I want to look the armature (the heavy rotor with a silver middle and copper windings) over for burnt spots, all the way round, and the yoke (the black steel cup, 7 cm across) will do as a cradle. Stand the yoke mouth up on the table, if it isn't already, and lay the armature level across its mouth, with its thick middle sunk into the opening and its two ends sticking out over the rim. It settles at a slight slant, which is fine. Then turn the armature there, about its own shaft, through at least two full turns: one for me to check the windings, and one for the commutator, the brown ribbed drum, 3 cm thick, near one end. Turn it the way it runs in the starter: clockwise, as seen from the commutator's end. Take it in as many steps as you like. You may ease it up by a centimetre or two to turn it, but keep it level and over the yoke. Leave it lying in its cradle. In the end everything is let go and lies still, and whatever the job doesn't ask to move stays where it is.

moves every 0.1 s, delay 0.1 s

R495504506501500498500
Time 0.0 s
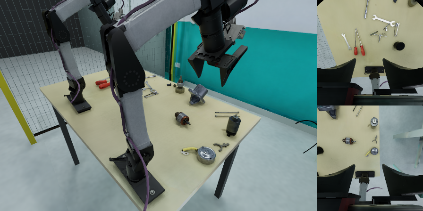C532 R542552376538588529564498423087 L431553514536587532562503422087

R490507511503499497500
R480511519505499494500
R473510523508500492500
R470509523508501492500
R471511522508503492500
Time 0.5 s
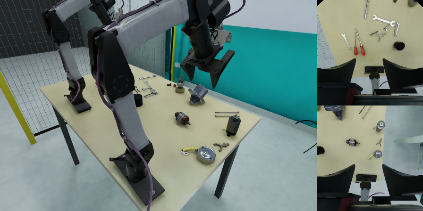C532 R536558384541584536569498427087 L431553514536587532562503422087

R473514522508504492500
R473516522508505493500
R482510514507506495500
R483509514507506494500
R481511518508505493500
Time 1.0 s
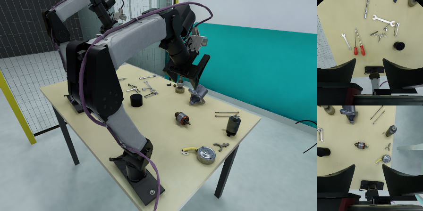C532 R524565395547576545571498430087 L431553514536587532562503422087

R476514522509504492500
R484509514507506494500
R486509513507507494500
R484509517509506493500
R479512521510505492500
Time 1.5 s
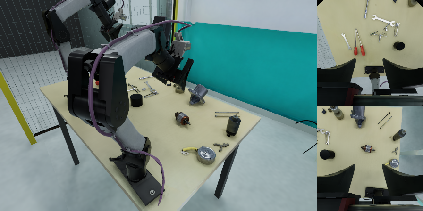C532 R515571405551568552573498431087 L431553514536587532562503422087

R486508514508506494500
R487508514508506493500
R485509518510506493500
R480514522510504492500
R488512514507505494500
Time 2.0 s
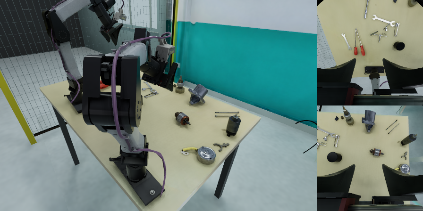C532 R504576415555557561574499433087 L431553514536587532562503422087

R488513514506505493500
R485512519508505493500
R479516523508504492500
R487513514506505494500
R487512513507505493500
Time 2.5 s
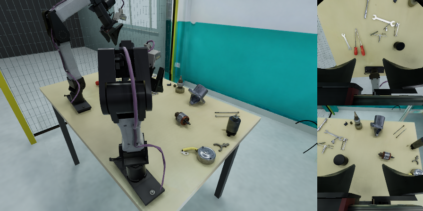C532 R495583425558547567576499434087 L431553514536587532562503422087

R485510518509504493500
R479516522508503492500
R487515513505503493500
R487514513505503493500
R485512517507503492500
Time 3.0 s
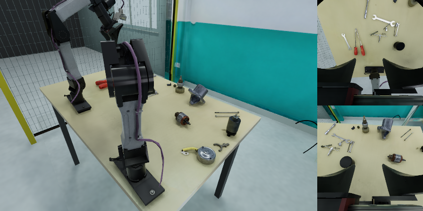C532 R486588434561535571576501435087 L431553514536587532562503422087

R479516521507502490500
R486516511502502491500
R487516510501502490500
R484513516505502491500
R478518520505501489500
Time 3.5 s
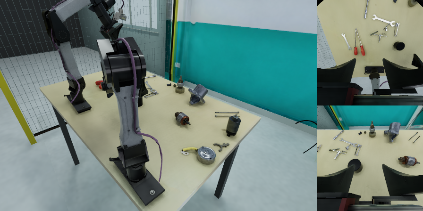C532 R477593444562521576577505436087 L431553514536588532562503422087

R485516512501501490500
R487512511501501490500
R487504514504502493500
R485507515503501492500
R486506514502501493500
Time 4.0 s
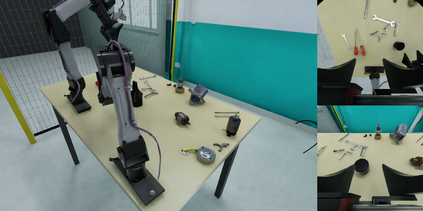C532 R469601451562510578578504437087 L431553514536588532562503422087

R488503512501501494500
R490500509501501495500
R491499508502501497500
R492499508502501497500
R492500508502501498500
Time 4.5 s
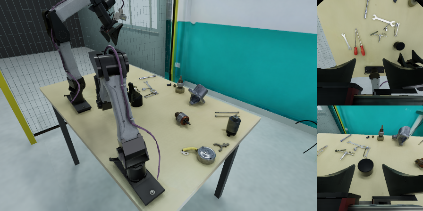C532 R466603455562504578578501438087 L431553514536588532562503422087

R491500508
R491500507502500498500
R492498507503500499500
R494499505
R495498503
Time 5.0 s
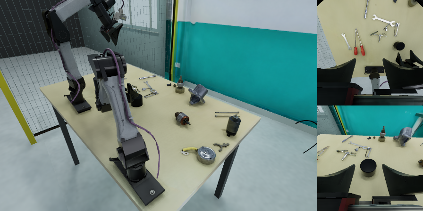C532 R464604457562501578578500438087 L431553514536588532562503422087

R495496503
R495496503
R496496503
R497498502
hold
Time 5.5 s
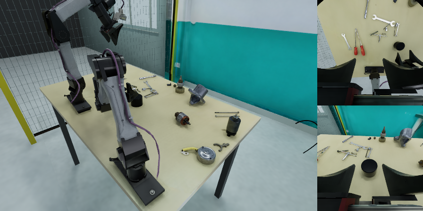C532 R463604458562500578578500438087 L431553514536588532562503422087

hold
hold
hold
R501504501
R501508502
R504518503
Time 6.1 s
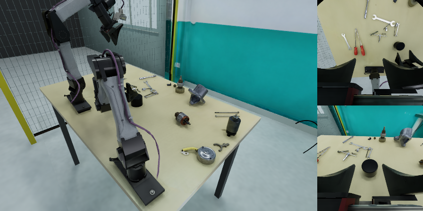C532 R463604458563500578578501437087 L431553514536588532562503422087

R506525505
R509530507
R511530508
R511520507
R510515510
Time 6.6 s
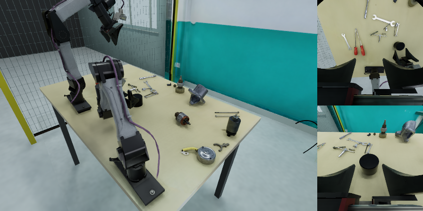C532 R464615459564500577577500436087 L431553514536588532562503422087

R508511512
R508511512
R509511510
R508508510
R507506510
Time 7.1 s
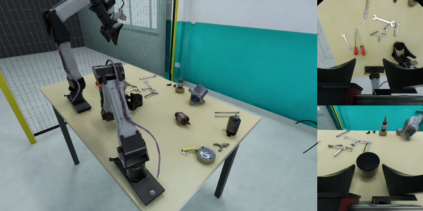C532 R467620462564500577577500436087 L431553514536588532562503422087

R507506510
R505504508
R506505507
R506505507
R506504506
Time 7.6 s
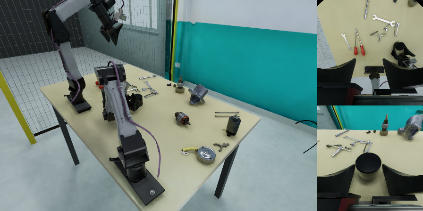C532 R468621464564500577577500436087 L431553514536588532562503422087

R505503505
R503501504
R503501504
R503501503
R503501503
R503502502
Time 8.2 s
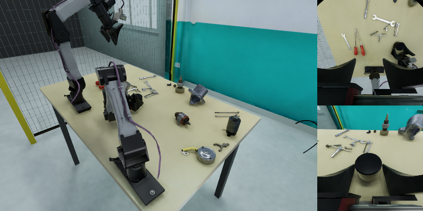C532 R469622465563500578578500437087 L431553514536588532562503422087

R502502501
hold
hold
hold
hold
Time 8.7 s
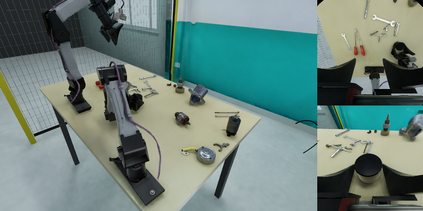C532 R469622466562500578578500438087 L431553514536588532562503422087

hold
R501501499500501500463
R501501499500501500463
R501501499500501500480
R500501499500500500480
R500500499500500500480
R502496499498501501490
R504491499496501503490
R508482499492502508490
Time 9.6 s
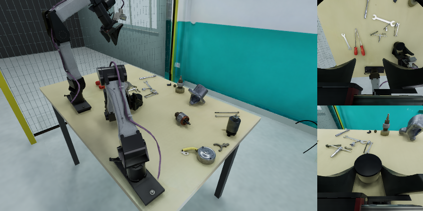C532 R469622466562501578578500438071 L431553514536588532562503422087

R513475497490503512490
R517475496490505516490
R519476498493506520490
R517476503495507522490
R514476507496507524490
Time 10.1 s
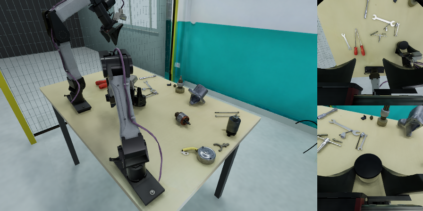C532 R476622462564531570576488436071 L431553514536588532562503422087

R512477508496507524490
R511477509496506524490
R511478508495506523490
R512479507494506523490
R512480507493506522490
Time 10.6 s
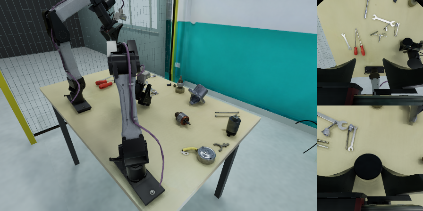C532 R483621461558561554572492431071 L431553514536588532562503422087

R512481508493505522490
R511482512494505521490
R509483513493505520490
R510483512493504520490
R510484511493504520490
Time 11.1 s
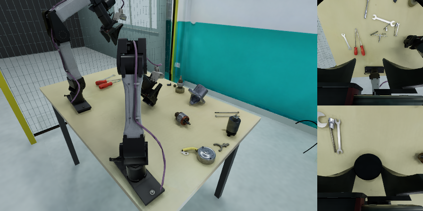C532 R490621458542585532567494426071 L431553514536588532562503422087

R511484510493504520490
R511484510493504520490
R510484510493503520490
R510484510494503520490
R505483511499501514490
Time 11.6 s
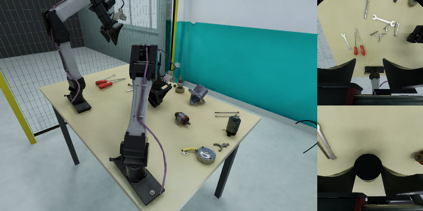C532 R496622457519598508561495421071 L431553514536588532562503422087

R504484511501500512490
R502485507499499511490
R501487506499498510490
R501489508502498507490
R500490507504498505490
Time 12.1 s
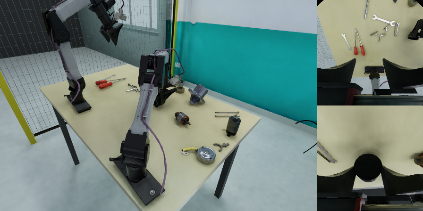C532 R499623458504600499557497418071 L431553514536588532562503422087

R500492505503498504490
R499493503502498503490
R499494504502497502490
R498496503502497501490
R498496502502498500490
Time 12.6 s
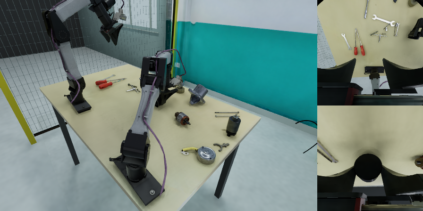C532 R500623459500600500557500418071 L431553514536588532562503422087

R498496502
R498496502
R498496501
R498496501
R498496501
R498496501
R499496501
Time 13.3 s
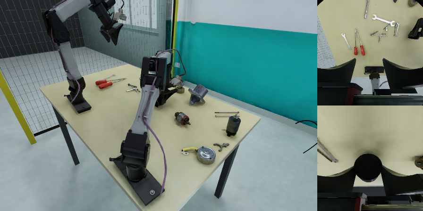C532 R500623459500600500558500419071 L431553514536588532562503422087

R499496501
R500497501
R500497501
R500497501
R500497501
R500497501
R501497501501500500517
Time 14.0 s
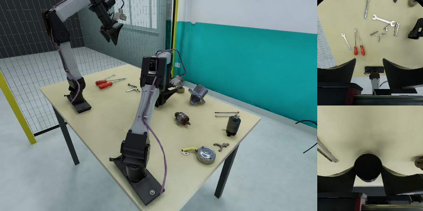C532 R500623459500600500559500419071 L431553514536588532562503422087

R501497501501500500517
R500497499500500500514
R499497498
R499497498
R500497498
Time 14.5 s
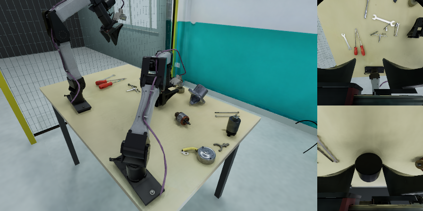C532 R500623460500600502559501419086 L431553514536588532562503422087

R500497500501500499500
R500497500502500498500
R501496499503500495500
R501495502506500492500
R501495501507500489500
R501496500507500488500
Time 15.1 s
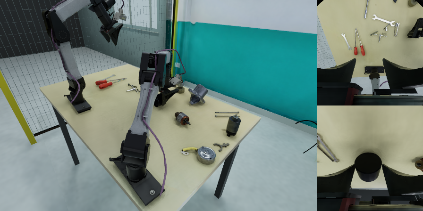C532 R500623460503600506559503419086 L431553514536588532562503422087

R502497499506501487500
R503498498506502486500
R504499498507503485500
R504498498507503484500
R505497499508503483500
